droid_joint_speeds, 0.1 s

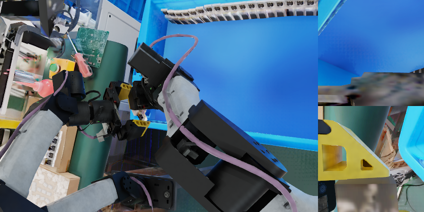R joints 49 121 73 -2 -45 50, 231 216 239, -24 81 -54, 15 -52 -84, 24. L joints 20 80 42 -54 34 -105, 218 212 244, 16 -53 -83, 82 54 -18, 94. Camera 147 -192 882, 11 48 -87, 6 -88 -47

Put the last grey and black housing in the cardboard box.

[0.00, 0.00, 0.00, 0.00, 0.00, 0.00, 0.90, 0.00, -0.01, 0.00, -0.01, 0.00, 0.00, 0.01]
